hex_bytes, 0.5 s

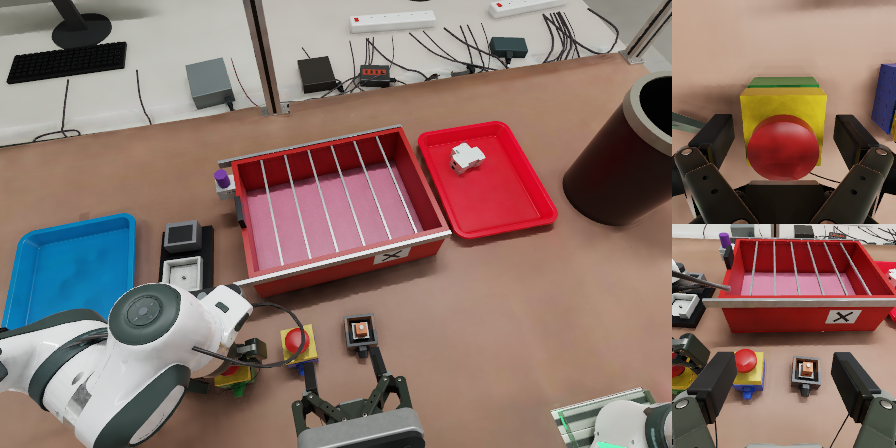R 5 561 84, -16 51 84, 98 -4 21, 82. L -202 736 100, 0 100 0, 98 0 19, 83. Camera 790, -1 88 48, 100 1 0

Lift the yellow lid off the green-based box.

6B55757B0802952801000800800800800800800000
